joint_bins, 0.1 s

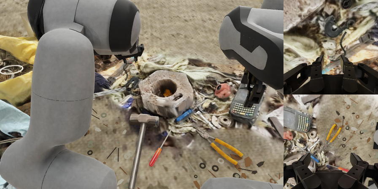R joints 1 -40 -1 -153 -1 113 45, 337 -211 313, 2 -1 -100, -100 0 -2, 85. L joints -10 29 9 -115 -12 161 123, 672 208 98, 29 0 -96, -34 94 -10, 36. Camera -196 -8 850, 66 12 -74, 18 -98 0

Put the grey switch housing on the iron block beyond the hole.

128 128 128 128 128 128 128 255 128 128 128 128 128 128 128 107
